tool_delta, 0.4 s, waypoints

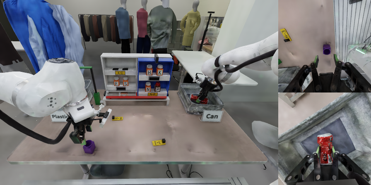R 448 523 710, -23 96 12, 47 0 88, 48. L -223 463 337, 0 100 0, -4 0 -100, 63. Camera 561, 1 55 83, 100 -2 0

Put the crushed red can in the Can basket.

R500500500500500500524 L499501501500500500499
